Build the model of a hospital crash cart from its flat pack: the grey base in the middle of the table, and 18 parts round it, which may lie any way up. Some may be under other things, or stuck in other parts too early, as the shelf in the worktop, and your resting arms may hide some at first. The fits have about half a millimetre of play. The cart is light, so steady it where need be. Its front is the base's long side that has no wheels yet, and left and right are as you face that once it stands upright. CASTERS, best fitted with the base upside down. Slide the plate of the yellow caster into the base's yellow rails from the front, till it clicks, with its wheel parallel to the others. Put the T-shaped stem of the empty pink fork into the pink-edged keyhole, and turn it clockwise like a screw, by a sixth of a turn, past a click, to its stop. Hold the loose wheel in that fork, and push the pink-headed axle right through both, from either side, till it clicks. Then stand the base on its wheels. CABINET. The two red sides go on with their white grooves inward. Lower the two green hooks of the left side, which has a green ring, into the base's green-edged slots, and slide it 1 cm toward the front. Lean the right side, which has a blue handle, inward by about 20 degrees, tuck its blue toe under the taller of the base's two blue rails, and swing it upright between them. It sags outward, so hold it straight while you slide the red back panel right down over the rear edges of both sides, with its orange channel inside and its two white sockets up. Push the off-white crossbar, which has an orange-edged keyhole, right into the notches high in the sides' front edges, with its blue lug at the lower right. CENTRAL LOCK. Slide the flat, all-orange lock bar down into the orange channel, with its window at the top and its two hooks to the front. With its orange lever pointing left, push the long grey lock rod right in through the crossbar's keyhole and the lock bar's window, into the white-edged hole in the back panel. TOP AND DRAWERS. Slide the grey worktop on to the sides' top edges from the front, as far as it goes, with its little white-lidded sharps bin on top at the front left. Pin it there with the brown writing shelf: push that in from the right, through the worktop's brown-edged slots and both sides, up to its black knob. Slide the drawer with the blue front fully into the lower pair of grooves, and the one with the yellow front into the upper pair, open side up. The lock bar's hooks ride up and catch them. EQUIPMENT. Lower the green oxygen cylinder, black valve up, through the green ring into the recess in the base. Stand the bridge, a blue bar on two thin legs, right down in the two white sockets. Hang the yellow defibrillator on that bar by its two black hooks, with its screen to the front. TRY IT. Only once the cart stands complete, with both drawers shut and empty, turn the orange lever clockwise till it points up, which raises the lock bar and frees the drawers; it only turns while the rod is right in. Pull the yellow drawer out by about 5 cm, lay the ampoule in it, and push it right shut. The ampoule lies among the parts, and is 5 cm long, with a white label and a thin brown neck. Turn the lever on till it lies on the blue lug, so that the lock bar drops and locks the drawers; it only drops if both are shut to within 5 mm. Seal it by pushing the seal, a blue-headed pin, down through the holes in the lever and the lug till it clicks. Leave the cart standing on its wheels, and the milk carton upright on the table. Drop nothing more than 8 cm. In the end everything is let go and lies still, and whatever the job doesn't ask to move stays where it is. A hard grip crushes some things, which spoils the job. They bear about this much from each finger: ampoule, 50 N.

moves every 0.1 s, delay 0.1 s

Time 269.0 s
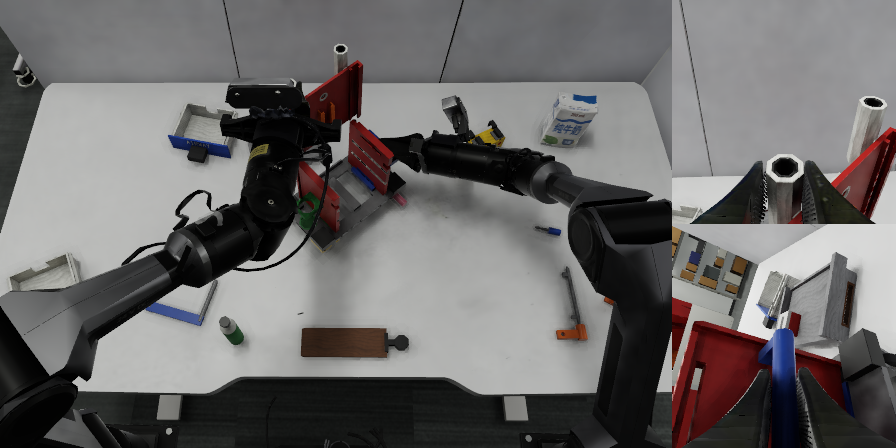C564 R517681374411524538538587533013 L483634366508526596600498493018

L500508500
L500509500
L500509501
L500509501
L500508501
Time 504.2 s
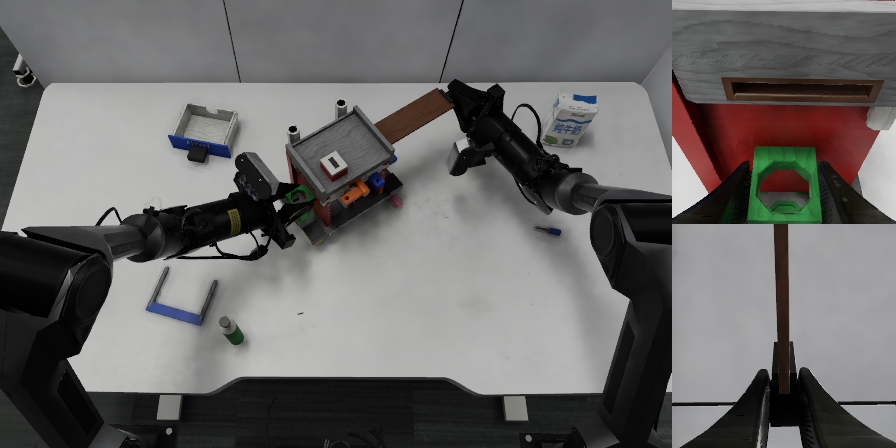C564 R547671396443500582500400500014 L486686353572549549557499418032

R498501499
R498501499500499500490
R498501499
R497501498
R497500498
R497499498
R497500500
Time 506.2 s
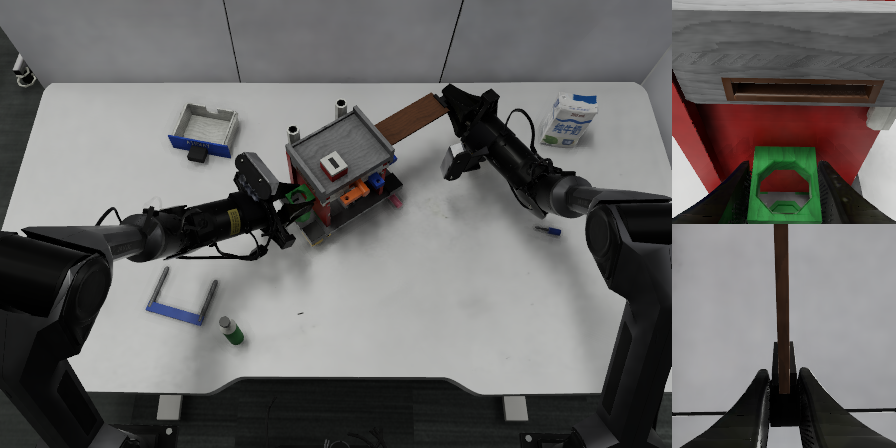C564 R544672394443500582502400501014 L486686353572549549557499418032

R498497498
R498497499
R498497499
R498497499
R499498499
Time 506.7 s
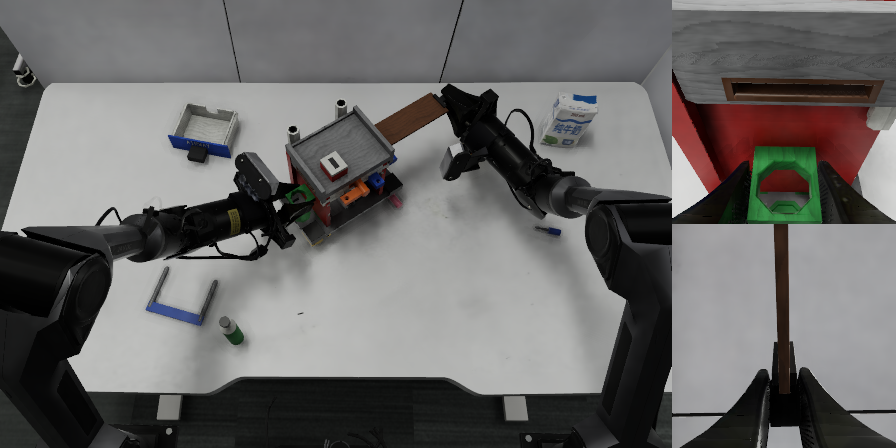C564 R544672394443499582501400500014 L486686353572549549557499418032

hold
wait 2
R498500499
R495500497
R493500496500499500490
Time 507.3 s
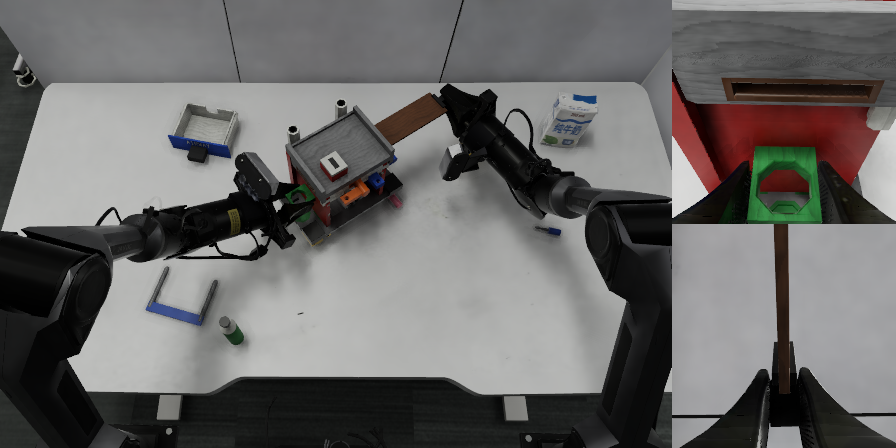C564 R543671394442499582500400500014 L486686353572549549557499418032

R493500496
R493500496
R492500494
R490501494
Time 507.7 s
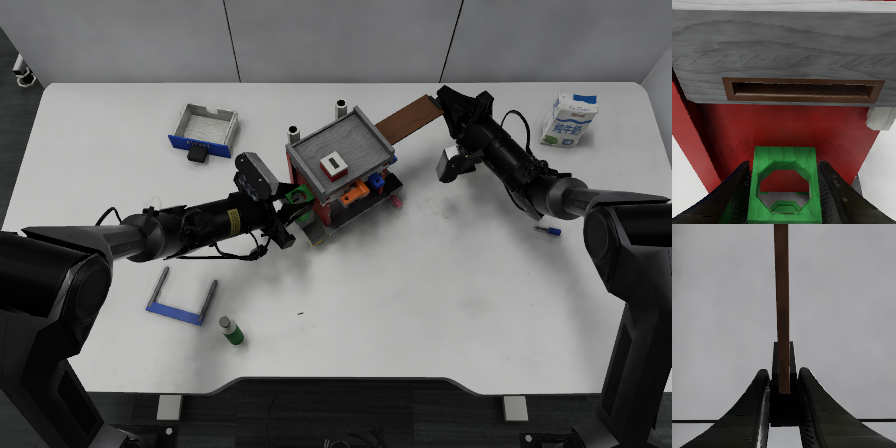C564 R541671393442500581500400500014 L486686353572549549557499418032

R492501494
R492500495
R492500494
R492500494
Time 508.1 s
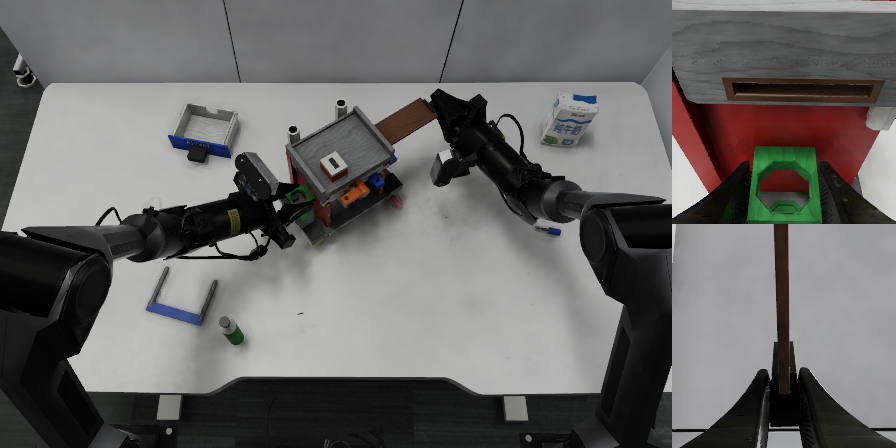C564 R539671391442500581500400500014 L486686353572549549557499418032

R493500495
R493500495
R492500494
R492501494
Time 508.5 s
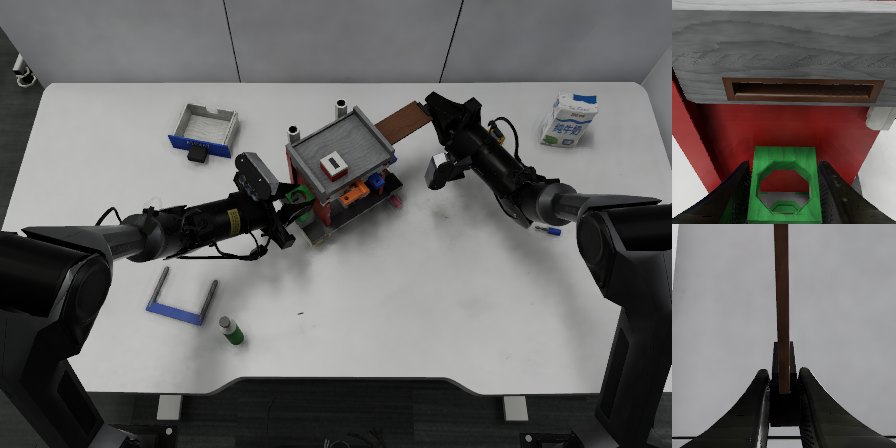C564 R537671390442500581500400500014 L486686353572549549557499418032

R492501495
R492500495
R493500494
R493500494
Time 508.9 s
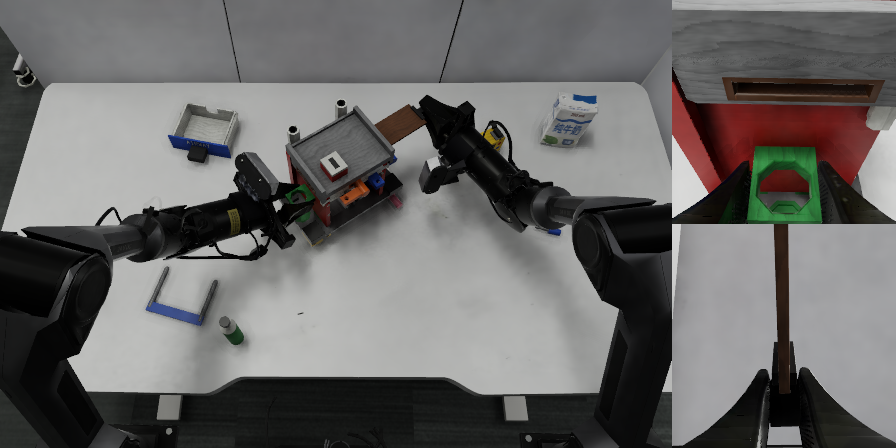C564 R534671388441500581500400500014 L486686353572549549557499418032

R494501495
R493501495
R492501495
R492501494
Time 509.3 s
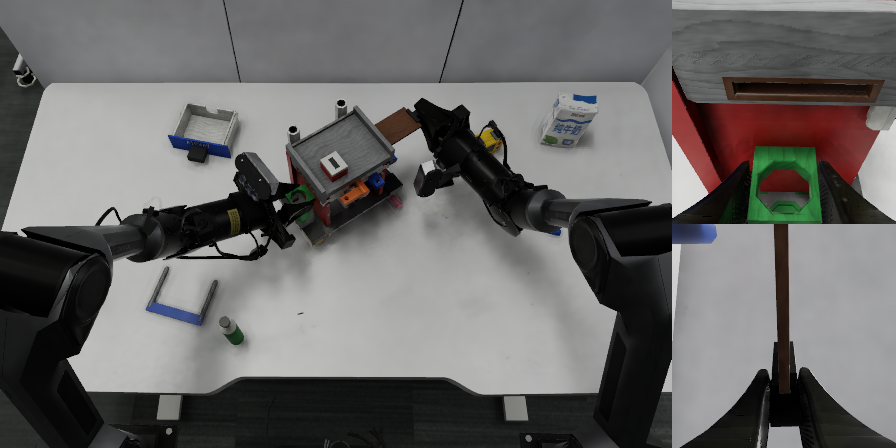C564 R532671386442500581500400500014 L486686353572549549557499418032

R493501495
R494501495
R493501495
R493501495
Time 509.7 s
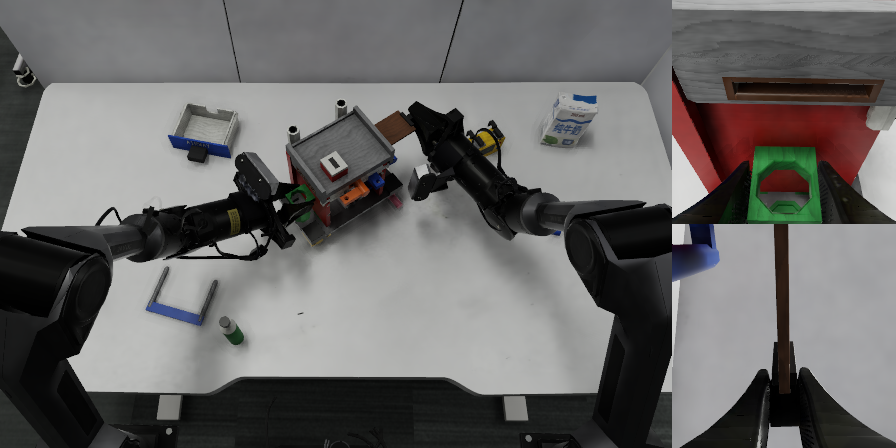C564 R530671385441500581500400499014 L486686353572549549557499418032

R493501495
R494501496
R494501496
R494501495
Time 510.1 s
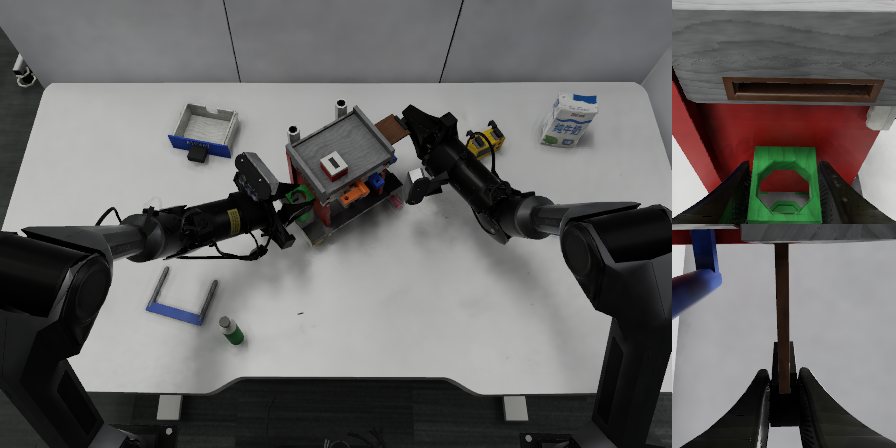C564 R527671383441500581500400499014 L486686353572549549557499418032

R494501496
R494501496
R494501496
R493501495
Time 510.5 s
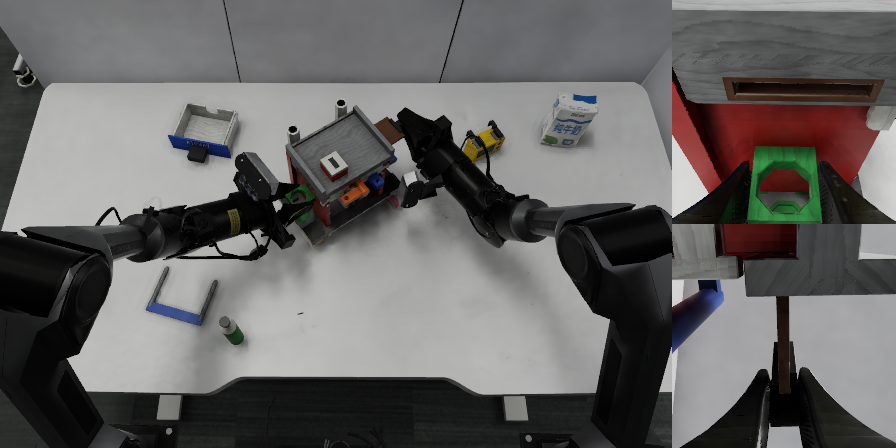C564 R525671381441500581500400499014 L486686353572549549557499418032

R494501495
R494501495
R494501495
R493501495
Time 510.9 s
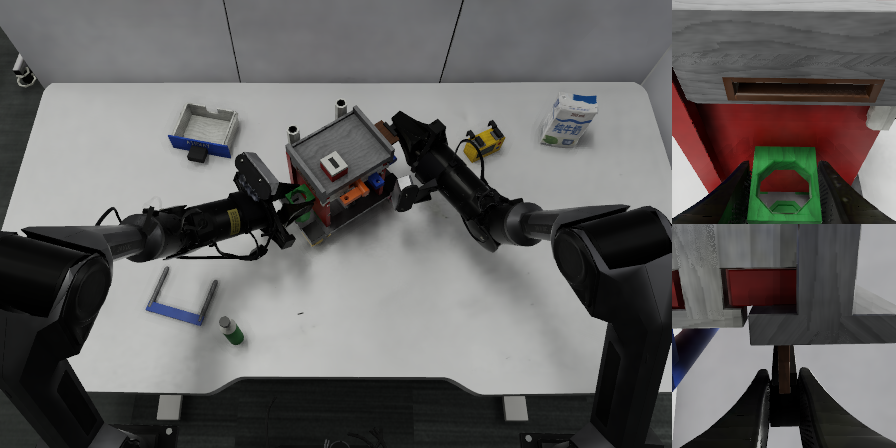C564 R523671380441500581500400499014 L486686353572549549557499418032

R494501496
R494501496
R494501496
R492501495
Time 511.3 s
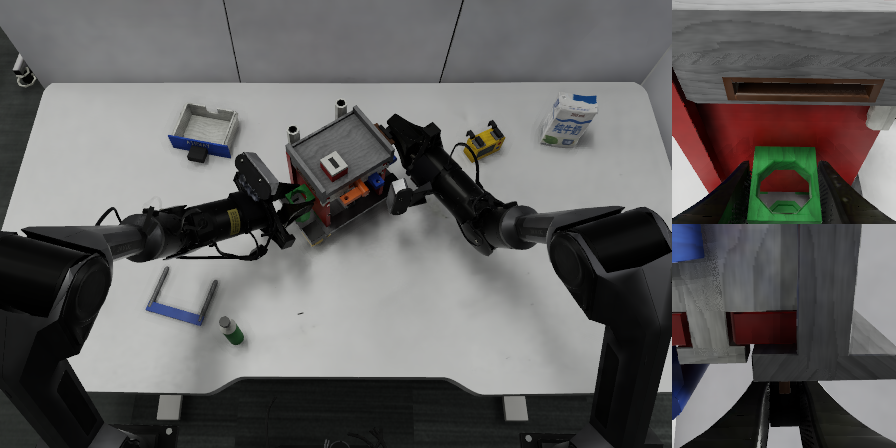C564 R521671379442500581500400499014 L486686353572549549557499418032

R491501494
R490501494
R491501494
R491501494
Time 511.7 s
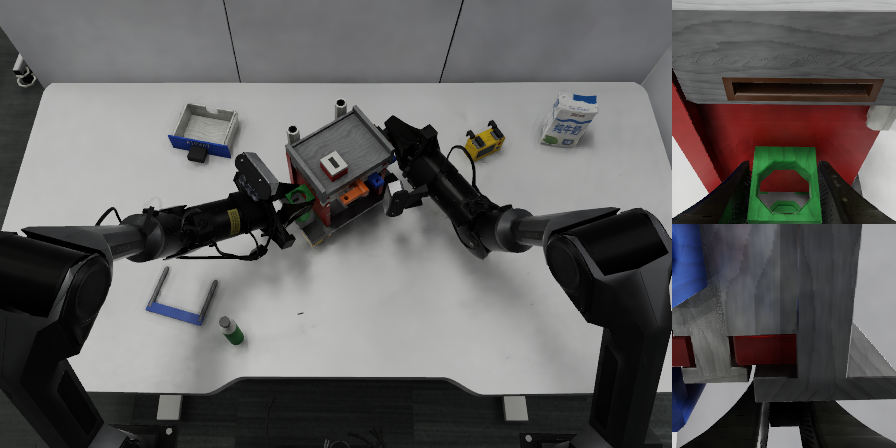C564 R520671378443500582500400499014 L486686353572549549557499418032

R490501494
R491501494
R490501494500498500490
R495501497
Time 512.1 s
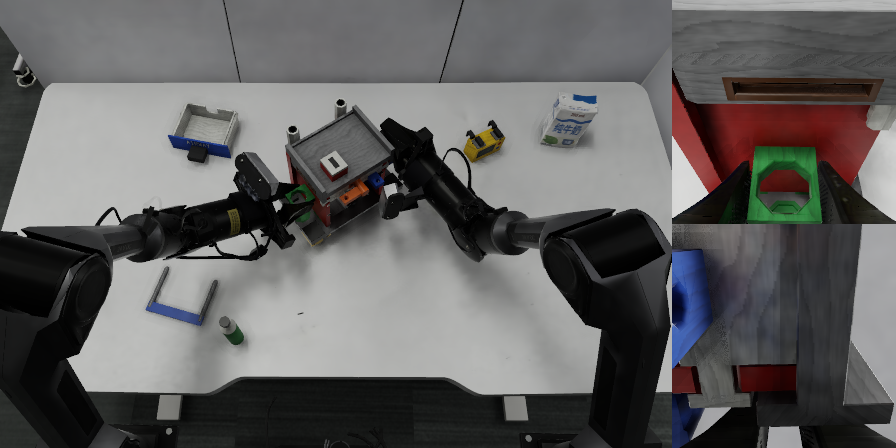C564 R518671377443500582500400499014 L486686353572549549557499418032

R499501499500500500490
hold
R498501499
R498501499
R498501499
R498501499
R498501499
R498501499
R498501499
R499501499
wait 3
R498500498500499500490
R495500497
R494501496500498500490
R493501495
R491500494500497499490
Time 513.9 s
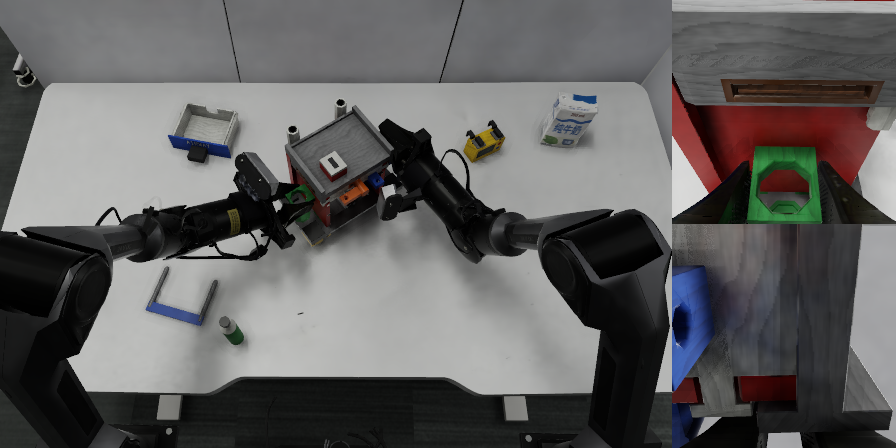C564 R518671376443499582500400499014 L486686353572549549557499418032

R490500493500497499490
R490501493500497499490
R490501494500497499490
R493500495
R495500497500498500490
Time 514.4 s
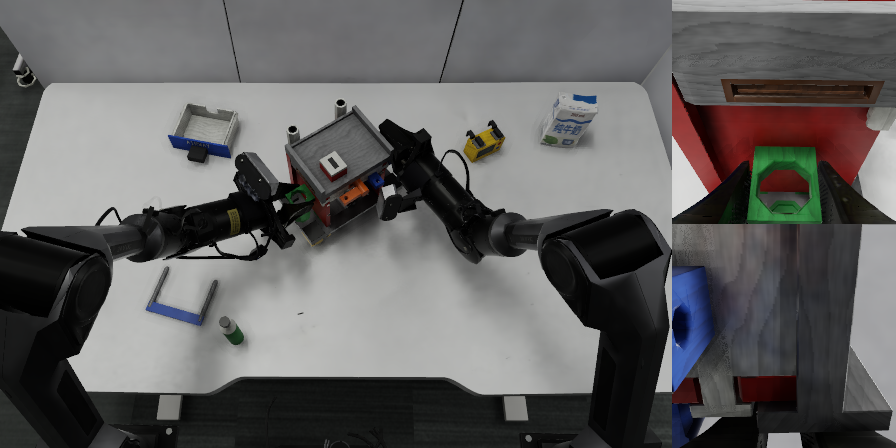C564 R518671376443499582500400499014 L486686353572549549557499418032

R498500499500499500490
R499500499
R498500499
R498500499
R498500499
R498500499
R498500499
R498500499
R498500499
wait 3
R499500499500500500514 L500500500500500500519
R499500499500500500511 L500500500500500500519
R499500499500500500509 L500500500500500500517
R502500502
R505500503
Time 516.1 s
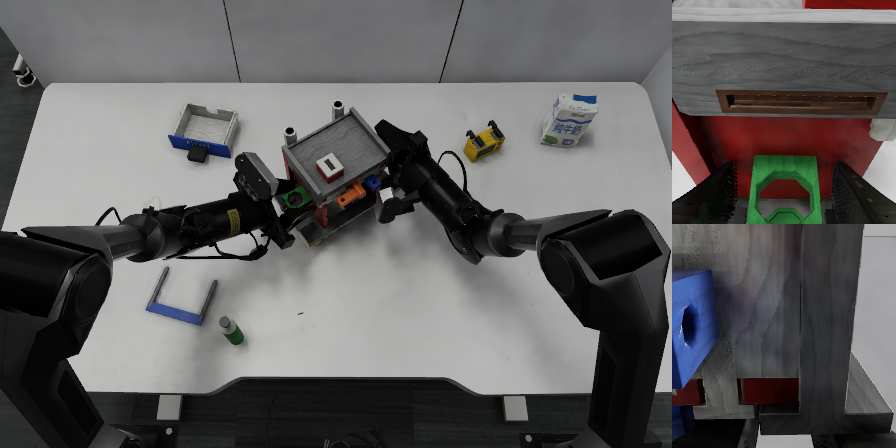C564 R516671375441500581499400499024 L485686353572549549557499418050

R505500503
R504500502
R505500500 L496497497
R506500498 L491494495
R507500496 L488491492
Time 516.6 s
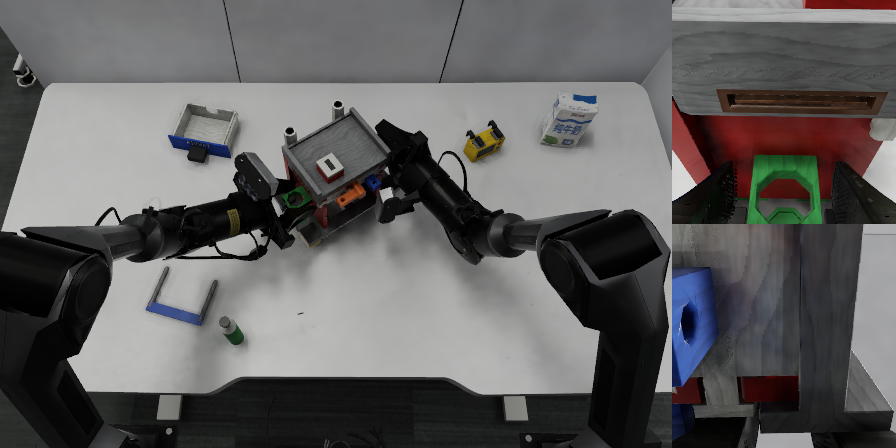C564 R516671375441500581500400499024 L485686353572549549557499418050

R507499495 L486490490
R508496496 L487490492500499500500
R508495496 L487490495501498501500
R508494496 L488491500501497501500
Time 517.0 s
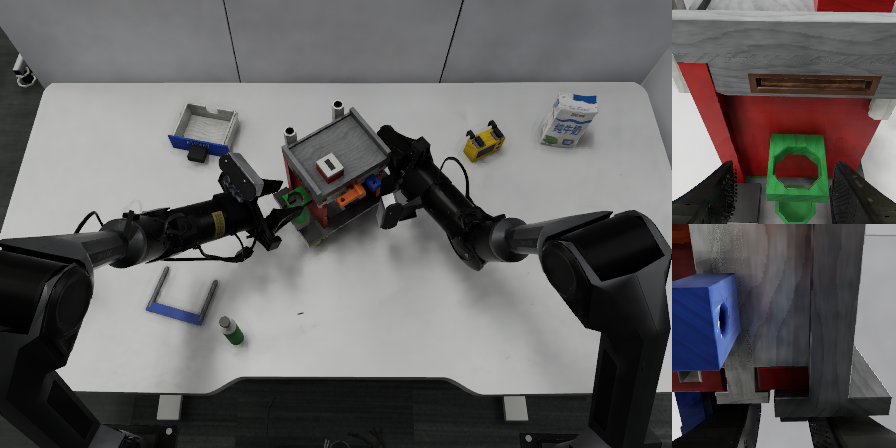C564 R517672373441500581500400500024 L480683351570550551558500419050

R509493497 L487494503501496502500
R510492497501502500500 L486496507501494503500
R510492498 L485497509502493504500
R510492498500502501500 L485496511502492504494
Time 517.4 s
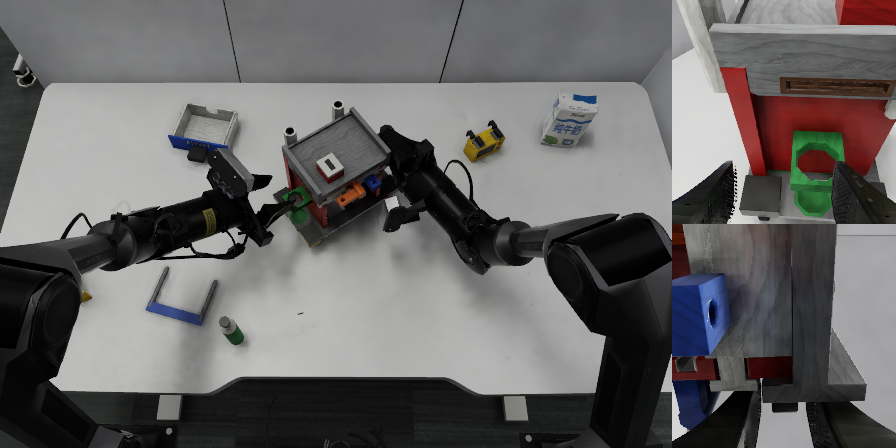C564 R518671371441500581500400500024 L476681353567551555562503422050

R511492498 L484495513502492504494
R511492498 L480495517503489506489
R512491498499503501500 L476493521503487507492
R512490498499503501500 L469490526503484508486
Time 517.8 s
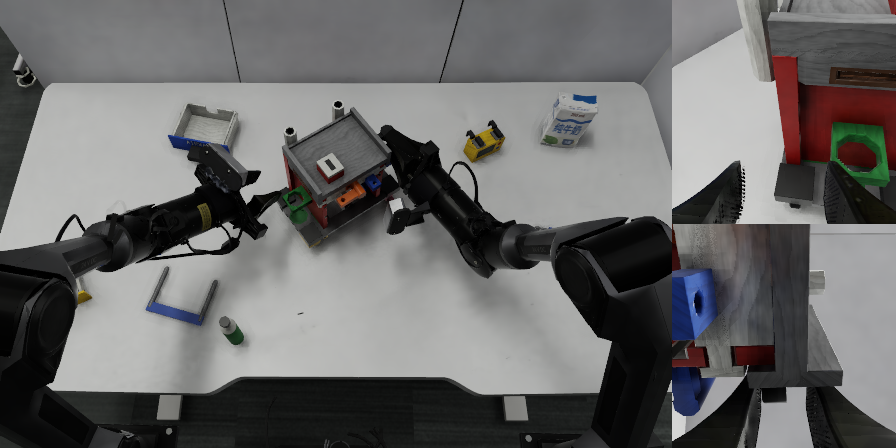C564 R519670370442500581500400500024 L471681356560553560568506427041

R512490497499503501500 L464488528503482509489
R510495499 L472490521502486507494
R511496499498502501500 L470491521500485507500
R512495498498503501500 L467491522499483507500
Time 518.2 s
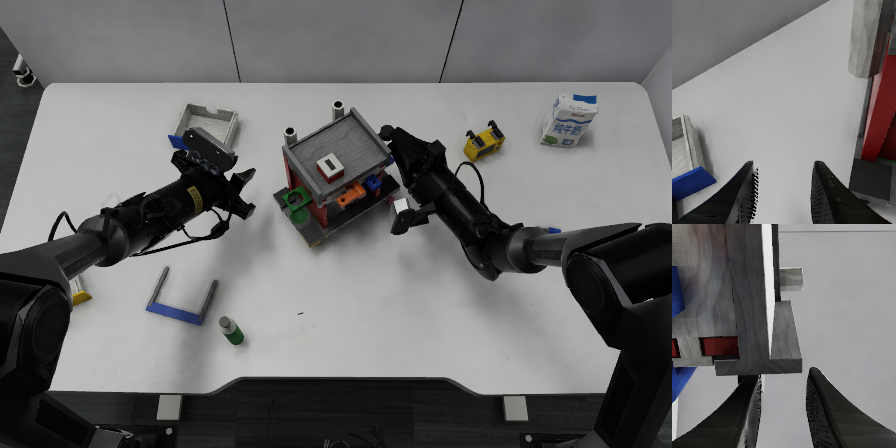C564 R521666368442499582502400500024 L461679364541557571580516441028

R512496499498503501500 L474492518499486505500
R512495498498503501500 L472493519497485505500
R514494497497503501500 L469494522495483505500
R516492494497503501500 L468497528492480505500
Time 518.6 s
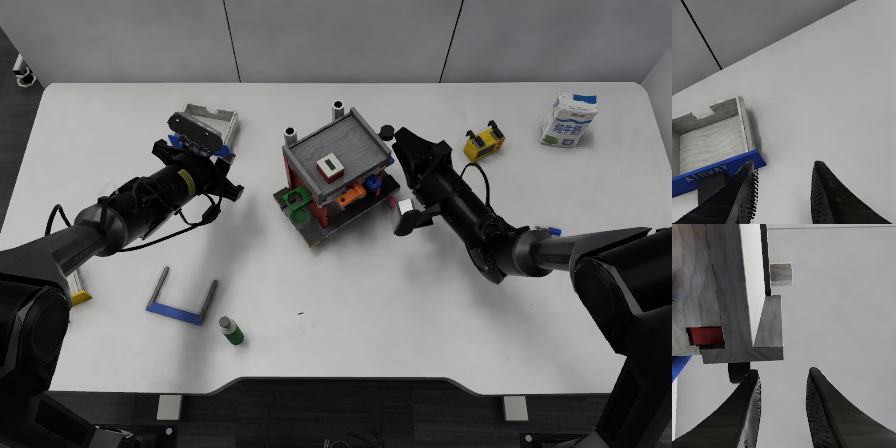C564 R523664366443498582503400500024 L451678370525561575587520455028

R517491493497503501500 L470504531488480503500
R520489491496504502500 L479514534484482500500
R522487490496505502500 L488520536481485497500
R527482501495507505500 L502524533480489493500
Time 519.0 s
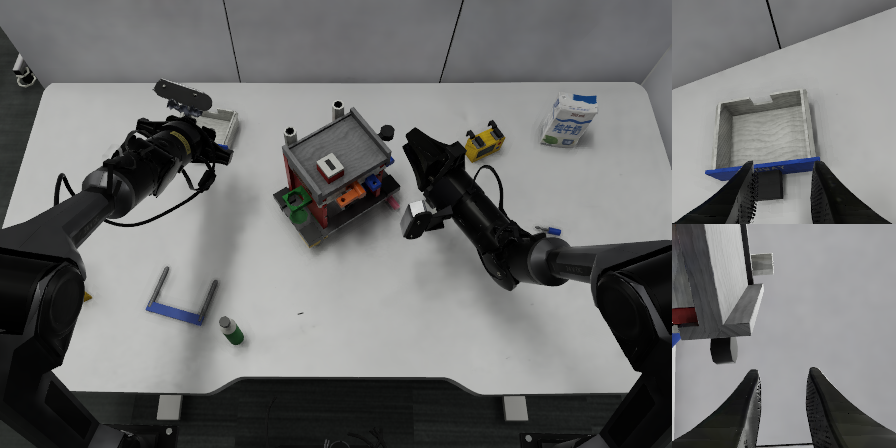C564 R527660363445499584505400502024 L443678382506571570594519473028

R532479513495510508500 L511525529480493491500
R528483516495509507500 L512521520485496492500
R522486524497508507500 L512518514489499494500
R516488530499506506500 L510515510493500495500
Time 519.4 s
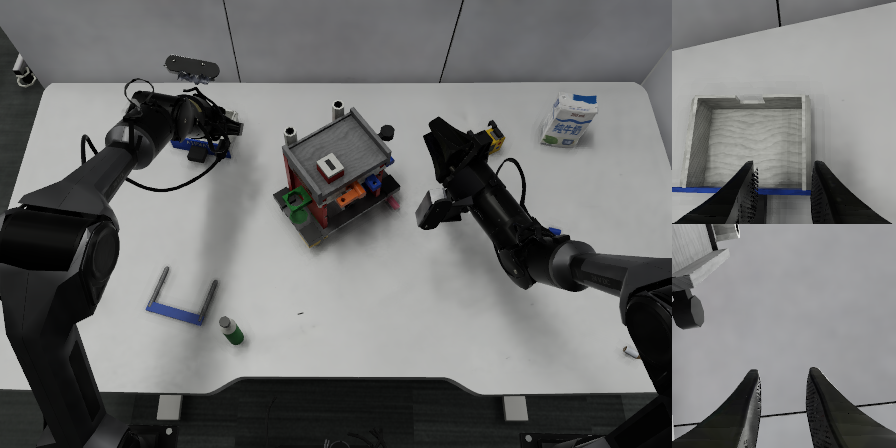C564 R533655364451499587511401505024 L445685390506582557598507479028

R514489532499506505500 L509513510495501496500
R513495529498505504500 L508511509496501497500
R511499524498505503500 L507509508497501498500
R510501519498504503500 L505507506497501498500
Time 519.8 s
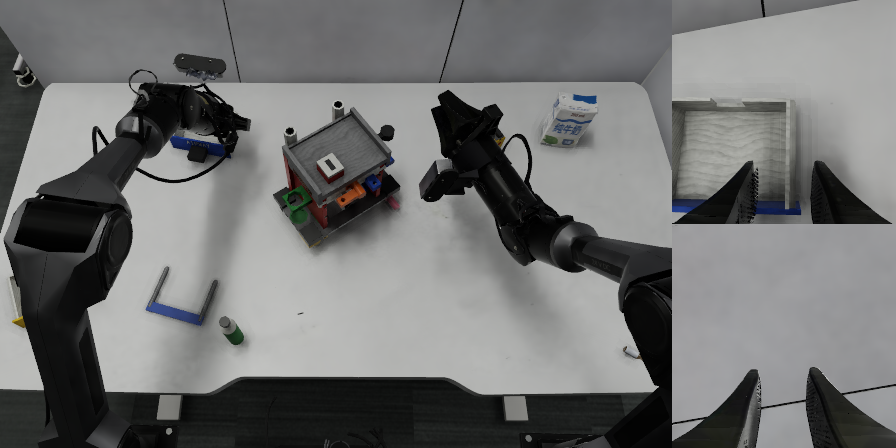C564 R536650373456495590518402504024 L448690393510586551598501479028

R508502513498503502500 L504508505
R507503509498502501500 L503508505
R507503506 L502509505
R506503506 L502509506
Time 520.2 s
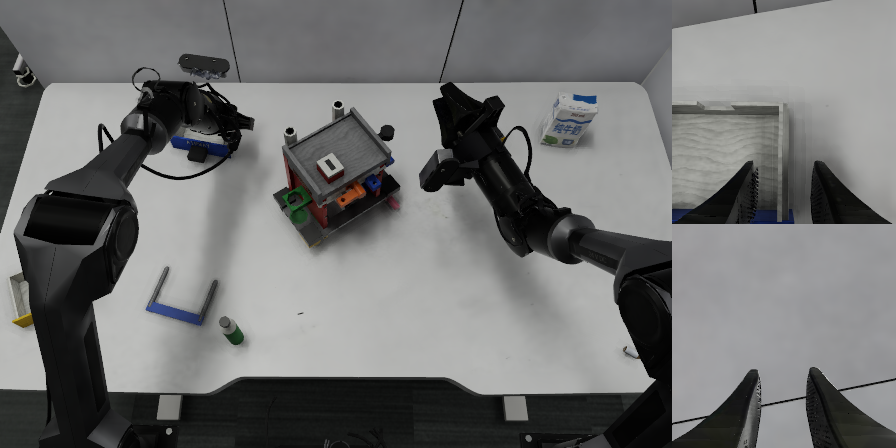C564 R537649375457495590520402504024 L449692394512587548598499479028

R506503505 L503508507
R505503505 L503507507
R505503504 L502504506
R503502502 L501502505
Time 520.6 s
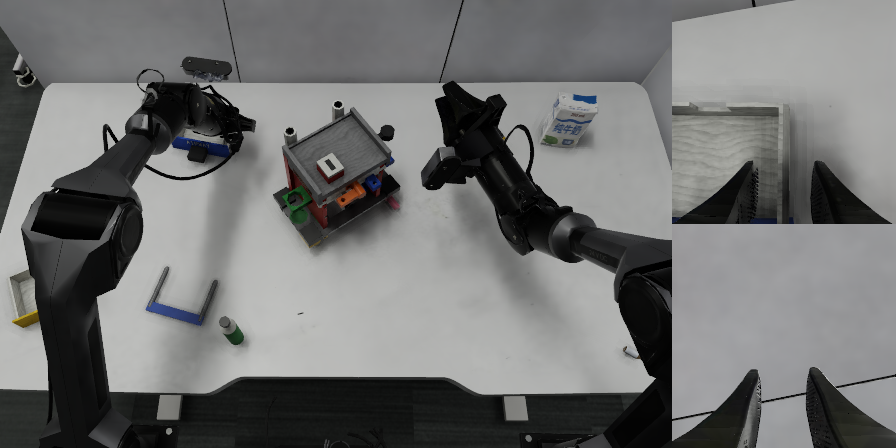C564 R538650376458496591520402504024 L449695395512587548598499479028

L501500504
L501499504
L501499504
L501499503
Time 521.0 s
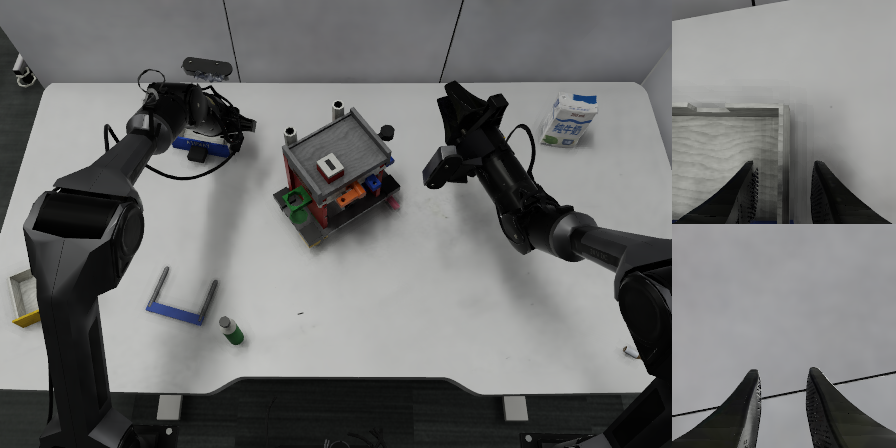C564 R539650377459496591520402505024 L449695396512587548598499479028

L501500502
hold
hold
hold
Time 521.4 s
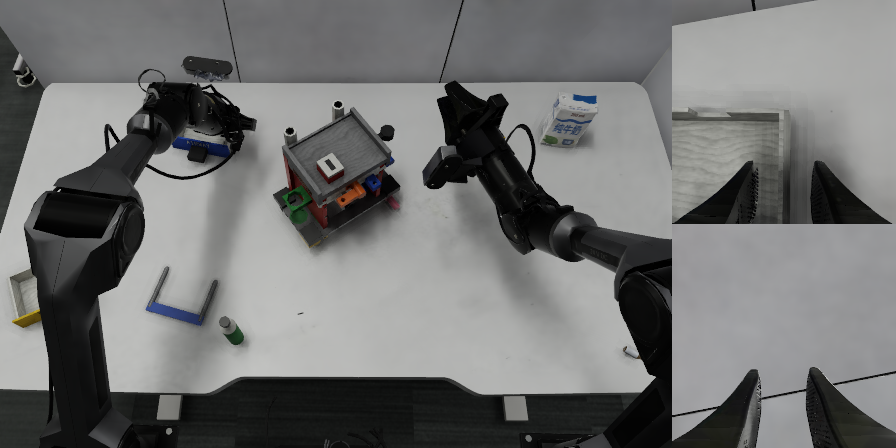C564 R539650377459496591520402505024 L449695396512587548598499479028

hold
L501507504
L502513508
L502515509
L502511506
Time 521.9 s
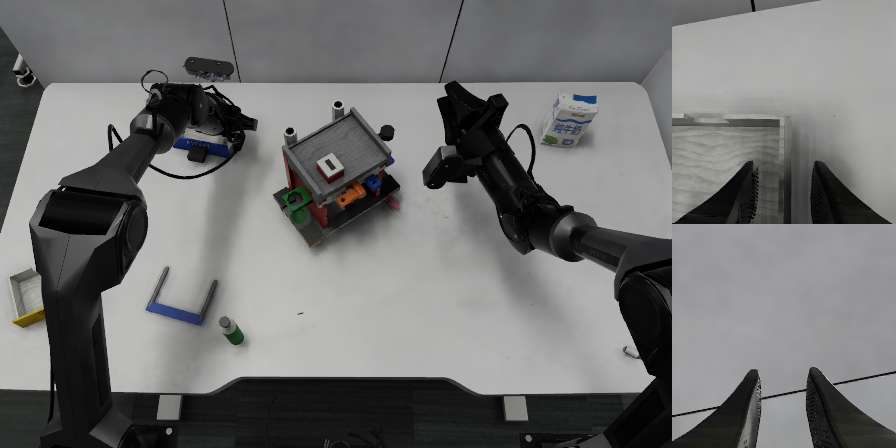C564 R539650377459496591520402505024 L449698398512587548598499479028

L502508505
L502507505
L502507506
L502507505
